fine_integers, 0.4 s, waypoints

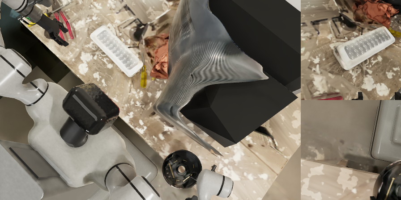R 166 -357 101, 0 0 -100, -22 97 0, 3. L 199 384 132, 20 -51 -84, -57 -76 32, 62. Camera 75 -197 1345, 14 14 -98, 69 -72 0
16579,-35685,10103,-3541,31213,24,283,19942,38425,13183,25386,-7351,4802,6200

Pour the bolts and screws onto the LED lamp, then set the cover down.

16175,-34540,9286,-3571,31220,4,0,19995,38386,13201,25389,-7317,4771,6200
